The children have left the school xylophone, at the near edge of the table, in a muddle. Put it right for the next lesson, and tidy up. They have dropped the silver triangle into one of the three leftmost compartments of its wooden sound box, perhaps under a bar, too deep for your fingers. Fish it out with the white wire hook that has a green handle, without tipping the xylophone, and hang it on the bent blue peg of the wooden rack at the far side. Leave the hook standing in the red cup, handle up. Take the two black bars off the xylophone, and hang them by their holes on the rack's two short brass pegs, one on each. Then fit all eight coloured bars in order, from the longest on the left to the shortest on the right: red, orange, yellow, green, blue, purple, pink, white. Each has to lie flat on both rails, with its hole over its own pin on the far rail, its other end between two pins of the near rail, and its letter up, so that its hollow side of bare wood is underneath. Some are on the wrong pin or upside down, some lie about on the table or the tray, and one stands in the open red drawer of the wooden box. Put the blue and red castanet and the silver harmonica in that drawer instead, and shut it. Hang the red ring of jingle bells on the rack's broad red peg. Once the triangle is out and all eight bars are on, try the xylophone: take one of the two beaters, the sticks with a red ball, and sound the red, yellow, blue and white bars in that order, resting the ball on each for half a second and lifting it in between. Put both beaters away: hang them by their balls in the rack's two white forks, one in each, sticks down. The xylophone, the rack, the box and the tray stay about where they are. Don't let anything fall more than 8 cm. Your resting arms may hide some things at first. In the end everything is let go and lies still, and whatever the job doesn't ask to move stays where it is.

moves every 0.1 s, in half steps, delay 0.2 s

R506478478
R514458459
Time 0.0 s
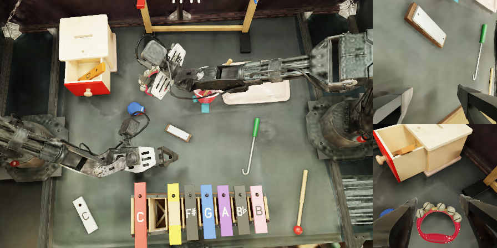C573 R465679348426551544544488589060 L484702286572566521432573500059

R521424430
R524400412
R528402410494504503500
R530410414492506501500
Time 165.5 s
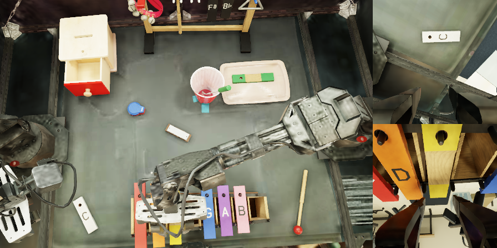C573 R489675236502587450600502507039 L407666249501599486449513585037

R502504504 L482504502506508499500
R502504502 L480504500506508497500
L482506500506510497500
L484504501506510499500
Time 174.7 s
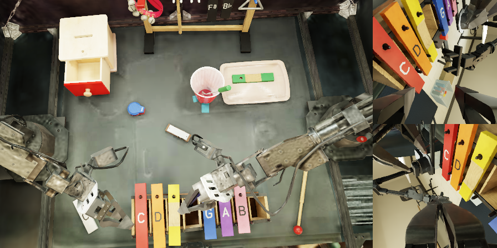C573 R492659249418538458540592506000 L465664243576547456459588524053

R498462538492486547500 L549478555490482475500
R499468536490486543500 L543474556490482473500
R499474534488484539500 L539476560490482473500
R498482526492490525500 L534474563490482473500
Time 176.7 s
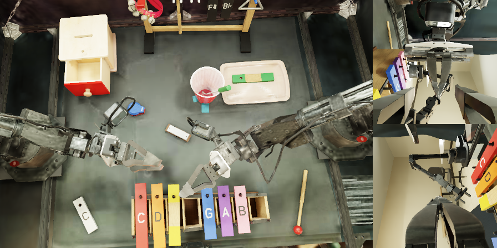C573 R493652257418500443499600502000 L483653274598501480499600500053

L501494508
L499492508
L499492508
L499494506
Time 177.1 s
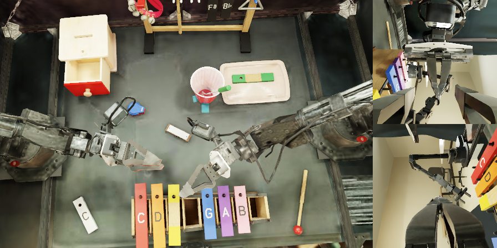C573 R493652257418500443499600502000 L483653274598501480499600500053

L500494504
L500494502
L500496500
hold
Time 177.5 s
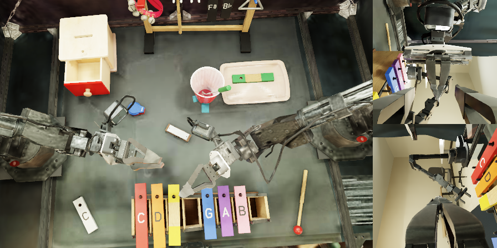C573 R493652257418500443499600502000 L483653275598500481500600500053

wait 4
L514500497
L527500494
L529498495
L529496495
L529496493
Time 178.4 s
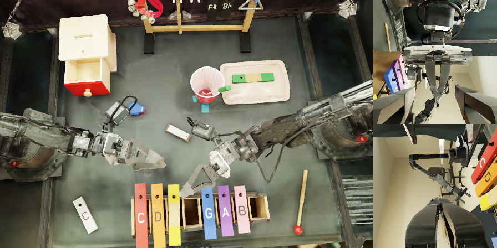C573 R493652257418500443499600502000 L485653275598500481500600500053

L529494493
L521494494
L519494494
L521494494
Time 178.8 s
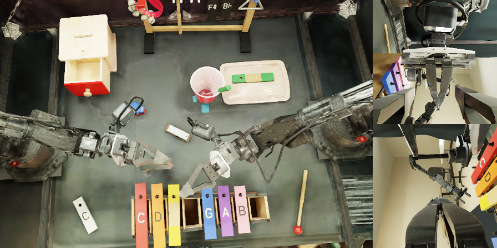C573 R493652257418500443499600502000 L489653274598500481500600500053

L523494492
L523496492
L517496494
L511496493
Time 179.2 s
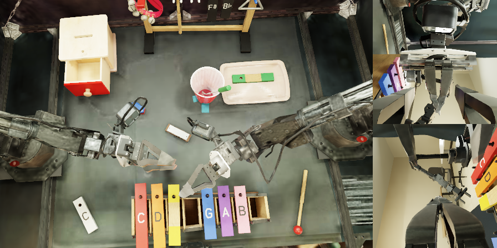C573 R493652257418500443499600502000 L491653274598500481500600500053

L509494495
L507496495
L507496495
L507496495
L504496496
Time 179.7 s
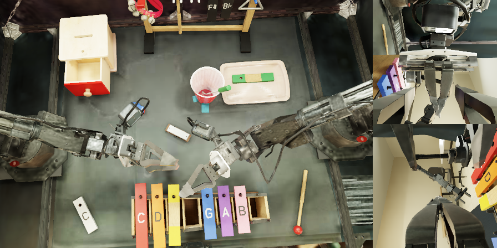C573 R493652257418500443499600502000 L492653274598500481500600500053

L502498496
L502498496
hold
hold
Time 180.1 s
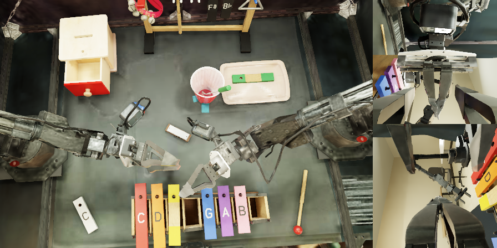C573 R493652257418500443499600502000 L493653274598500481500600500053

hold
L500500500500500500460
L500500500500500500460
L500498500500500500461
L500500500500500500480
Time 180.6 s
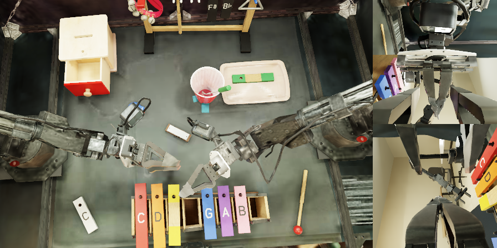C573 R493652257418500443499600502000 L493652273598500481500600500030

hold
hold
hold
hold
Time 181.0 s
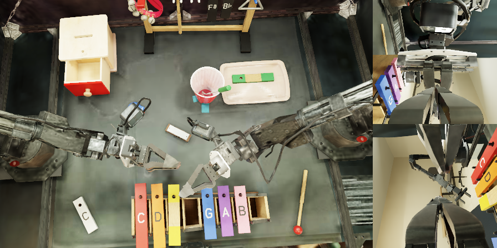C573 R493652257418500443499600502000 L493653273598500481500600500000

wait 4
L500500500500500500540
L500500500500500500540
L500500500500500500540
L500500500500500500524
L500500500500500500510
hold
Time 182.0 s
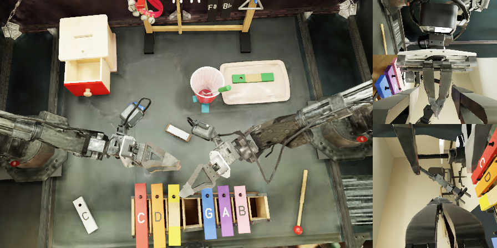C573 R493652257418500443499600502000 L493652273598500481500600500047

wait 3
L488500503
L478500504
L471502505
L478504504
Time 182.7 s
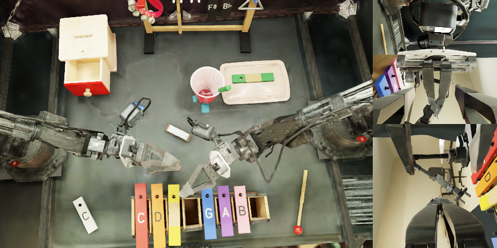C573 R493652257418500443499600502000 L492652273598499481501600500053

L480506504
L480506504
L478504504
L477504506
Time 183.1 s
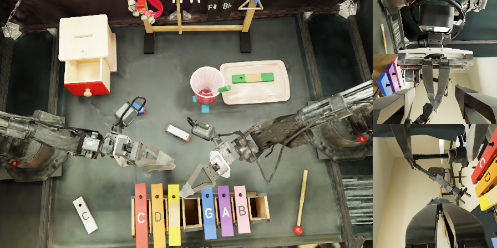C573 R493652257418500443499600502000 L490652274598499481501600500053

L475506506
L482508504
L487508505
L492508503
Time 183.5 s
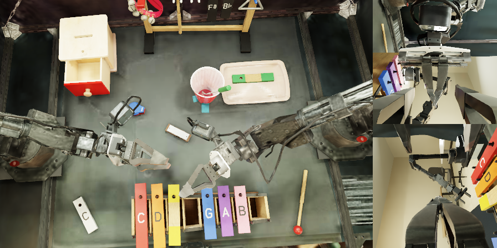C573 R493652257418500443499600502000 L487652274598499481501600500053

L494506503
L494506503
L494508503
L496506504
L498504502
hold
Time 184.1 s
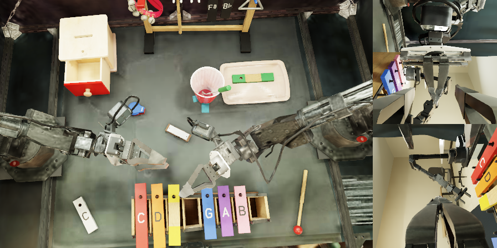C573 R493652257418500443499600502000 L486652274598499481501600500053

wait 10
L512500499
L522500496
L529498495
L524496496
L522494496
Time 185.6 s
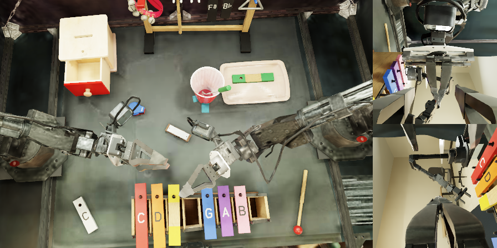C573 R493652257418500443499600502000 L487653274598500481500600500053

L520494496
L522496496
L525494494
L523494494
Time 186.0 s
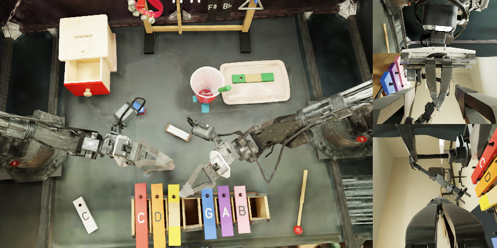C573 R493652257418500443499600502000 L490653274598500481500600500053

L516494496
L511496495
L506496497
L506496497
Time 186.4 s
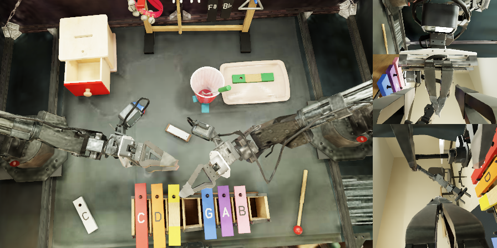C573 R493652257418500443499600502000 L492653274598500481500600500053

L506496497
L506496497
L504496496
L502498496
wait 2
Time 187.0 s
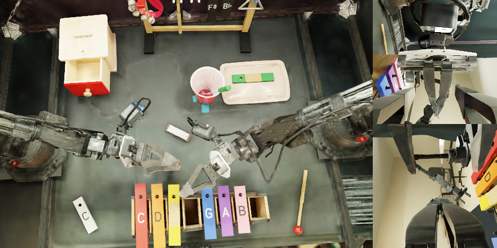C573 R493652257418500443499600502000 L493653273598500481500600500053

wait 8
L500498500500500500460
L500498500500500500460
L500500500500500500460
L500498500500500500480
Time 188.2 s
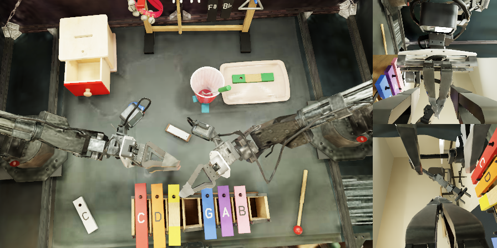C573 R493652257418500443499600502000 L493653273598500481500600500030

hold
hold
hold
hold
